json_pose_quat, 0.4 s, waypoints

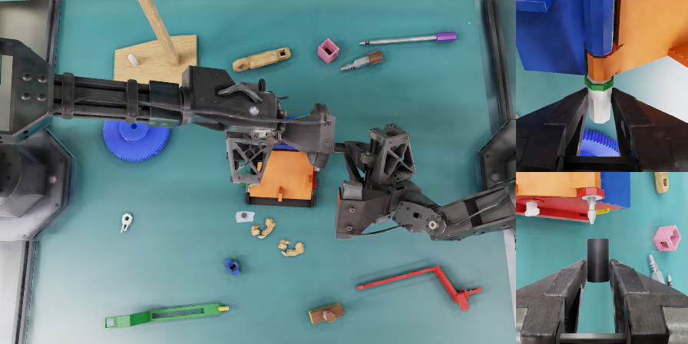R 40 -125 80, 64 48 -61, 71 -5 71, 15. L 61 56 68, 12 23 -97, -99 6 -11, 13. Camera -156 -7 792, 22 4 -97, 0 -100 -5
{"right": {"position": [0.040, -0.125, 0.080], "rotation": [0.099, 0.580, 0.683, 0.432], "gripper": 0.015}, "left": {"position": [0.061, 0.056, 0.068], "rotation": [0.122, -0.683, 0.719, 0.041], "gripper": 0.013}}

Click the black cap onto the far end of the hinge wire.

{"right": {"position": [0.042, -0.127, 0.075], "rotation": [0.104, 0.581, 0.684, 0.430], "gripper": 0.000}, "left": {"rotation": [0.122, -0.683, 0.719, 0.040], "gripper": 0.000}}
